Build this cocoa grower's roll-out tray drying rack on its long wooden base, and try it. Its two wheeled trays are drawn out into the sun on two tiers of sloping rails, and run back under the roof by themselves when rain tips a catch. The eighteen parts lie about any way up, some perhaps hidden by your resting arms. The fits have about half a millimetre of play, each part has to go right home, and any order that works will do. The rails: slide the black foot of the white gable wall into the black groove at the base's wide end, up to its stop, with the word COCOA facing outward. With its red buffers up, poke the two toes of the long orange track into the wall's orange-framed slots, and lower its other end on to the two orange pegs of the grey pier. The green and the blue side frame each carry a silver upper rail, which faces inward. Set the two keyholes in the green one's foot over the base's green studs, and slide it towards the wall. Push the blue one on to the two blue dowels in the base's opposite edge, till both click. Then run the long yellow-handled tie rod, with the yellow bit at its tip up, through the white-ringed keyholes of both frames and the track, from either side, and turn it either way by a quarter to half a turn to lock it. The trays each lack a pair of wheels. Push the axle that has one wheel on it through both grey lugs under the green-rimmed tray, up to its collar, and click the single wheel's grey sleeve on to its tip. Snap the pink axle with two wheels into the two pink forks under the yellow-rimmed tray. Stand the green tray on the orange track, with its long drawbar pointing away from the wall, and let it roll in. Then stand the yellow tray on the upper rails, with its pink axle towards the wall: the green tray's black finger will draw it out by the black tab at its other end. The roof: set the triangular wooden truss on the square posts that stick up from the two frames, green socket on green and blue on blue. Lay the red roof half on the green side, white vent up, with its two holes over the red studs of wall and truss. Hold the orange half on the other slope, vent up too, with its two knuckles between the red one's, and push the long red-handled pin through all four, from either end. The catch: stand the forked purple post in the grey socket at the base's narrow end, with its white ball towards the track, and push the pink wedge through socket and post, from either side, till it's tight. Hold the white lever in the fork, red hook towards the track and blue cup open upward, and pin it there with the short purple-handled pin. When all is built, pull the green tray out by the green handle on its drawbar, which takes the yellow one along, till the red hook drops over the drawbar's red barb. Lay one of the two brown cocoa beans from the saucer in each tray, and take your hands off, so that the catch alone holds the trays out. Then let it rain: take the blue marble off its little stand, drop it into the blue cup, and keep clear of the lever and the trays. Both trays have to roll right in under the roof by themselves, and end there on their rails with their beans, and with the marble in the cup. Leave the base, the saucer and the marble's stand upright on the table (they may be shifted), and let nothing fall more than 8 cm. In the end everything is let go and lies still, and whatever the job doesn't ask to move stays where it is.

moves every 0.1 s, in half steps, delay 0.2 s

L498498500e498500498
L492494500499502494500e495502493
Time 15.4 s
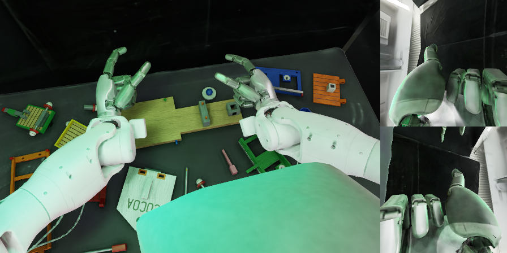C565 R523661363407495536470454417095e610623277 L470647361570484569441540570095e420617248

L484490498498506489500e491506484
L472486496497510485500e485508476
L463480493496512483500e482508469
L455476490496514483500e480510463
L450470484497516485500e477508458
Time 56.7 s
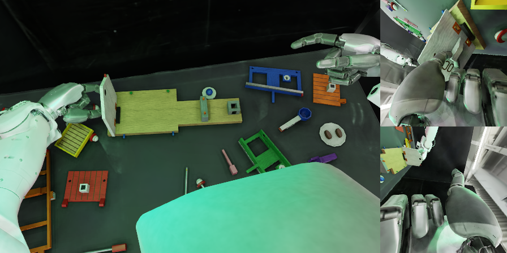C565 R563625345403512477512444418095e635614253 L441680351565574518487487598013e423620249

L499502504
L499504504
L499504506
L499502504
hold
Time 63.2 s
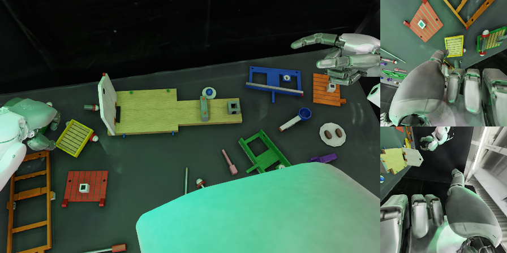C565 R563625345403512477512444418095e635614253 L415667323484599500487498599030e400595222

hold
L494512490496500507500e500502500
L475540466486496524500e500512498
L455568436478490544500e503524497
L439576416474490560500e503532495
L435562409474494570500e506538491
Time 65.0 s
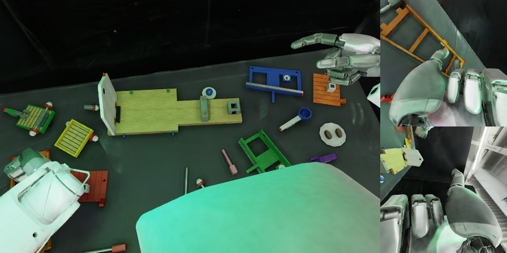C565 R563625345403512477512444418095e635614253 L394682294417550476477507597030e402607219

L500516500
L500516500
L500514500e501496513
L500512500e501494513
L500506502
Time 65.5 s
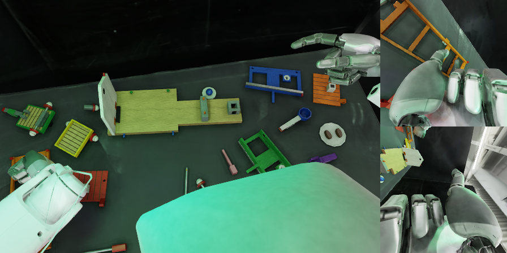C565 R563625345403512477512444418095e635614253 L394687294417550476477507597030e403609220

L500506500
L498506500
L498508500
L498508498
L498508498
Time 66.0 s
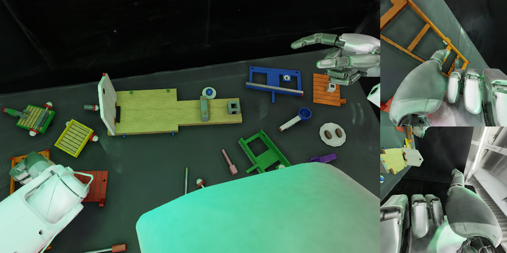C565 R563625345403512477512444418095e635614253 L394689294417550476476507597030e403609222

L496508499
L496506499
L498506500
L498508500e500494508
L498508500e500492510
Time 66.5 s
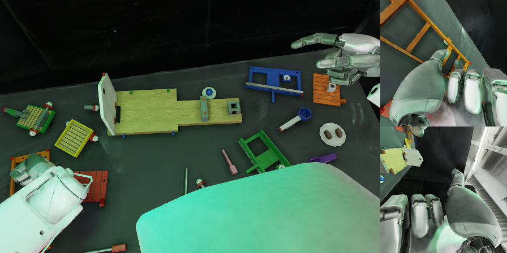C565 R563625345403512477512444418095e635614253 L393690294417550476476507597030e403609222

L496504501
L496506499
L498506500
hold
hold
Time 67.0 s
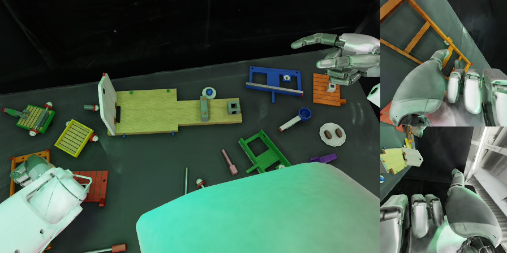C565 R563625345403512477512444418095e635614253 L392692294417550476476507597030e403608223

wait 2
L494506499
L491510496
L491512496
L493512496
L495510497
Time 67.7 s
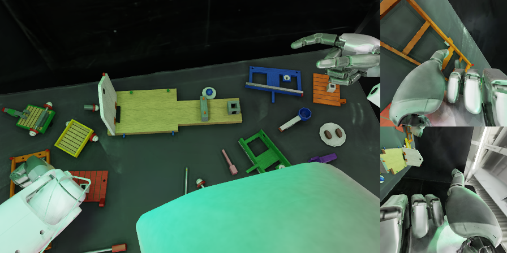C565 R563625345403512477512444418095e635614253 L391694293417550476477507597030e404609223

L495508497
L494508499
L494508499
L497508497
L497506497
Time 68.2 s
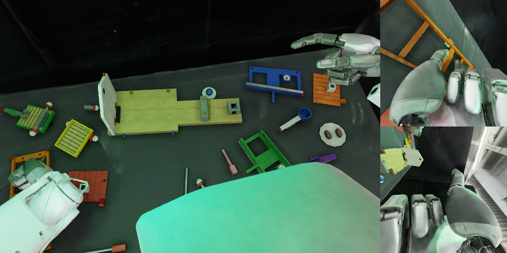C565 R563625345403512477512444418095e635614253 L389696293417550476476507597030e404609223

L496506499
L496506499
L497506497
L497506497
L498508500500500500487
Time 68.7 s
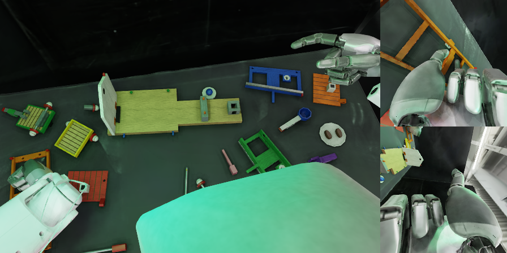C565 R563625345403512477512444418095e635614253 L388697293417550476477507597030e404610223

L500508500500500500487
L502508500500500500494
L500506500
L500506500
L500504500500500500482e502496511
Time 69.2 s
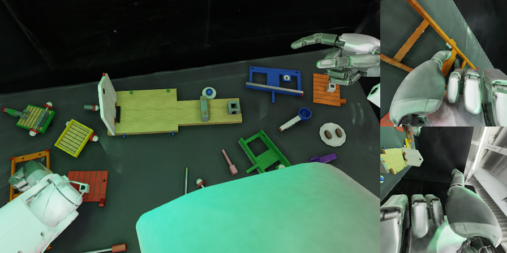C565 R563625345403512477512444418095e635614253 L388699292417550476477507597018e404611224

L502502500500500500482e500494508
L500498502500500500488
L500498500500500500488
L500500500500500500488
hold
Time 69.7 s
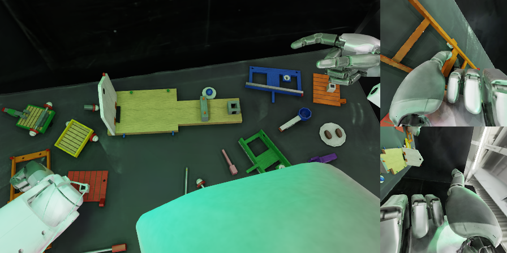C565 R563625345403512477512444418095e635614253 L388700292417550477477506597014e404610225

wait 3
L500488500
L500476500
L498480500
L498482500
L500476500
L500480502
L500490502
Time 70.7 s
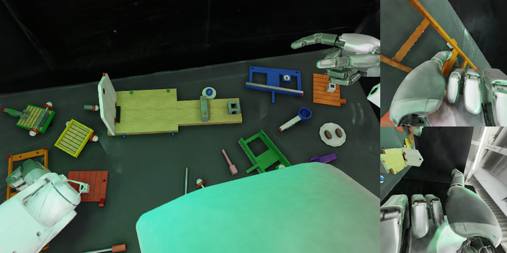C565 R563625345403512477512444418095e635614253 L388695292417550477477507597014e403608223

L500494500
L500496500
hold
hold
hold
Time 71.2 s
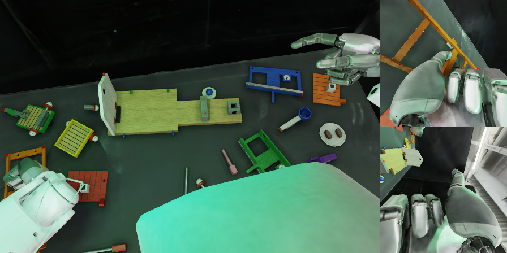C565 R563625345403512477512444418095e635614253 L388693292417550477477507597014e402606222

L504488499
L507478495502502498490
L508474494
L508472494503502497490
L505482497
L505484497503502497490
L511478496505504495490
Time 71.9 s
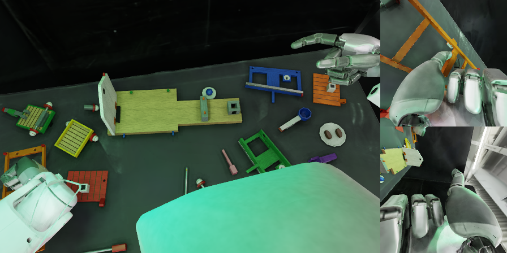C565 R563625345403512477512444418095e635614253 L390687291417552479478505597014e401603219

L510474494505504495490
L510474494505502495490
L509474496505502495490
L509474496505504495490
L510474494506504493490
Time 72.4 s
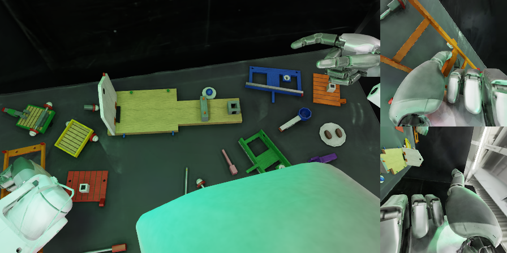C565 R563625345403512477512444418095e635614253 L393682290419556483481502598014e400599214

L505484495
L507484497503502497490
L511478496503502495490
L511474496506502493490
L511476496506504493490
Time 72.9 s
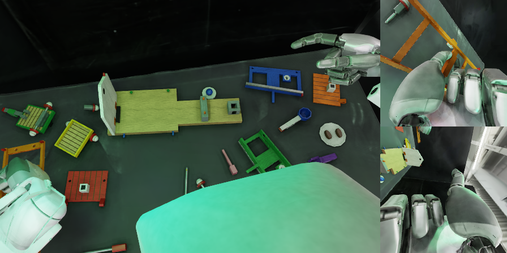C565 R563625345403512477512444418095e635614253 L395676289421560488484500599014e399595210

L511476496506504493490
L511474496506502493490
L513474497504502493490
L511478496504502493490
L511480496506502491490
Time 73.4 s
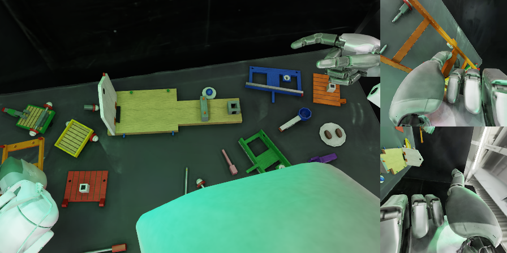C565 R563625345403512477512444418095e635614253 L399669288425566493487496599014e398591204

L513478497506504491490
L513476499506504491490
L513476499506502491490
L513476497507502489490
L515476497507504489490
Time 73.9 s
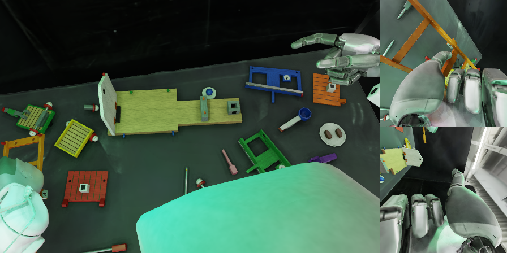C565 R563625345403512477512444418095e635614253 L402663288430572499489492599014e398587198

L509484498504502493490
L510484500504502493490
L515480499505504489490
L515476499505504487490
L515476499507502487490
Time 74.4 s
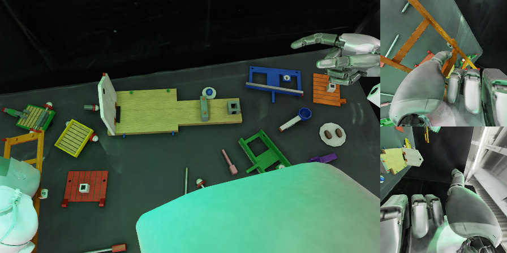C565 R563625345403512477512444418095e635614253 L406658287437578504491488599014e399584193

L516476500507502487490
L510486500504502493490
L510488500504502491490
L516482500506504485490
L516478502506504483490
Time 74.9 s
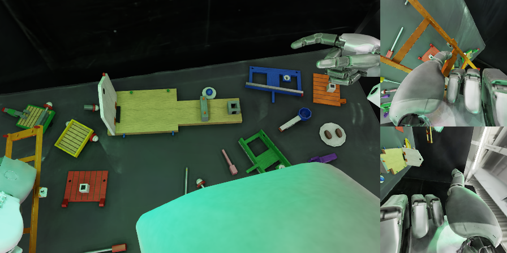C565 R563625345403512477512444418095e635614253 L409653287446583509492484598014e401581188

L516478502506504483490
L510488500502502490490
L512488501503502488490
L520484503504506481490
L519480504505506479490
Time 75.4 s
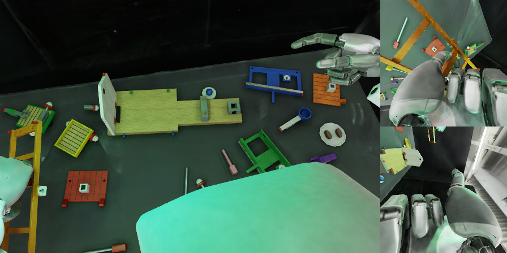C565 R563625345403512477512444418095e635614253 L414648288459590515493481598014e402579183

L512486503504502484490
L514486503502502482490
L519484504503504478490
L519484504503506478490
L519486504502506474490
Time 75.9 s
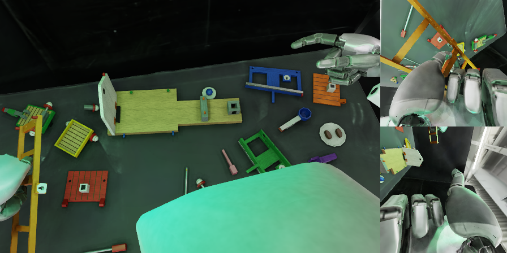C565 R563625345403512477512444418095e635614253 L419644288477595519493479598014e404578180

L521484505500504471490
L518488504499504477490
L519490506500504475490
L523490507497504469490
L517492506497504479490
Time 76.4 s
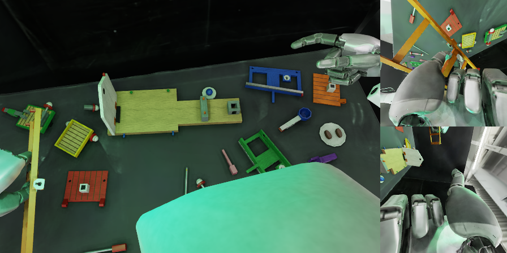C565 R563625345403512477512444418095e635614253 L424641289498598519493480598014e404578179

L517494508497504477490
L523494507493504468490
L525494508492504465490
L524494510490504465490
L524496510488504464490
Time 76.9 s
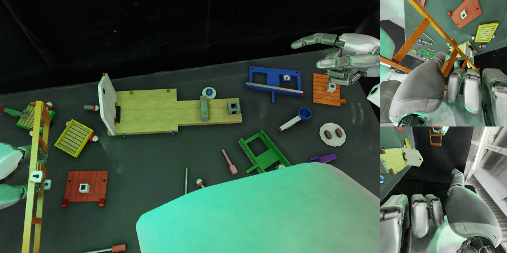C565 R563625345403512477512444418095e635614253 L430639291528595514492488599014e402580183

L525498508488502464490
L525500508487502466490
L524502510485502466490
L524502510483502465490
L523502507483502467490
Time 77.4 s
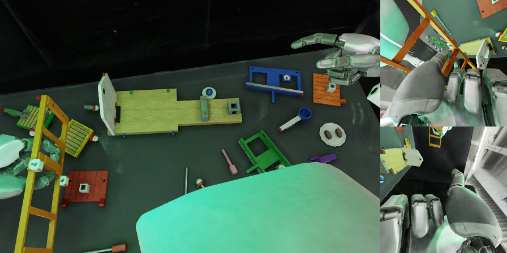C565 R563625345403512477512444418095e635614253 L435638293555583503492501600014e400583190

L523502507480500469490
L525504508480500469490
L525504508480500469490
L523504507479498468490
L522506509476498470490
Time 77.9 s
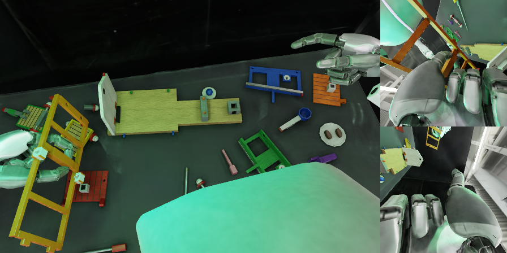C565 R563625345403512477512444418095e635614253 L441639296577563490496520598014e398586199

L524506510476498470490
L525506508476496472490
L523508507476496472490
L523508507477496474490
L521508507476496478490
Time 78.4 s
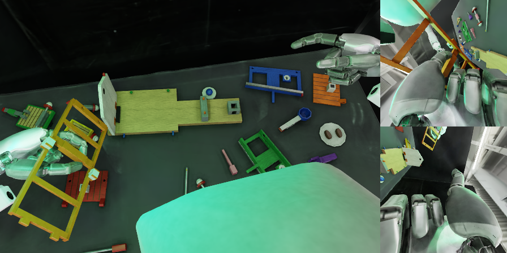C565 R563625345403512477512444418095e635614253 L448640298592536482502541591014e398590207

L515506506483496486490
L513506505484496488490
L515504506484496488490
L516506504484496488490
L512504503488496489490
